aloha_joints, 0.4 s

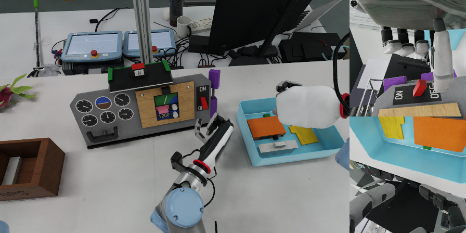R joints 60 -74 117 -225 -118 166, 611 -443 199, 62 -30 -72, 2 93 -37, 36, tips -6 78 237, -4 137 227, -24 81 150, -42 83 144, -64 89 139. L joints -15 -158 -61 2 52 209, 626 -193 100, 93 15 -34, 15 -99 0, 36, tips 5 85 232, 1 143 224, 19 91 151, 38 92 152, 53 88 141. Camera 216 -44 794, 53 -4 -85, -6 -100 1
[-0.259, -2.764, -1.071, 0.038, 0.902, 3.641, 0.38, 0.005, 0.085, 0.232, 0.001, 0.143, 0.224, 0.019, 0.091, 0.151, 0.038, 0.092, 0.152, 0.053, 0.088, 0.141, 1.053, -1.288, 2.041, -3.933, -2.054, 2.895, 0.36, -0.006, 0.078, 0.237, -0.004, 0.137, 0.227, -0.024, 0.081, 0.150, -0.042, 0.083, 0.144, -0.064, 0.089, 0.139]

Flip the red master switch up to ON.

[-0.271, -2.771, -1.044, 0.025, 0.911, 3.632, 0.02, 0.007, 0.102, 0.226, 0.003, 0.133, 0.220, 0.018, 0.091, 0.151, 0.038, 0.092, 0.152, 0.053, 0.088, 0.140, 1.053, -1.288, 2.041, -3.933, -2.054, 2.895, 0.44, -0.006, 0.079, 0.237, -0.004, 0.137, 0.227, -0.024, 0.081, 0.150, -0.042, 0.083, 0.144, -0.064, 0.089, 0.139]
